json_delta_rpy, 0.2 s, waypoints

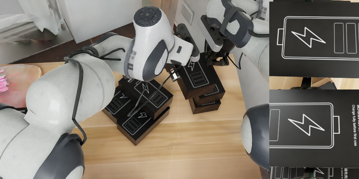R 617 -239 194, -12 32 -94, 95 31 -1, 0. L 577 -122 203, 9 -29 -95, -95 -32 1, 0. Camera 6 18 1166, 47 -1 -88, -2 -100 0

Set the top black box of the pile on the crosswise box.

{"right": {"position": {"x": -13.1, "y": 75.8, "z": 5.4}, "rotation": {"roll": 5.1, "pitch": 2.9, "yaw": 10.5}}, "left": {"position": {"x": -16.6, "y": 25.9, "z": 8.9}, "rotation": {"roll": -0.9, "pitch": -2.0, "yaw": 8.0}}}
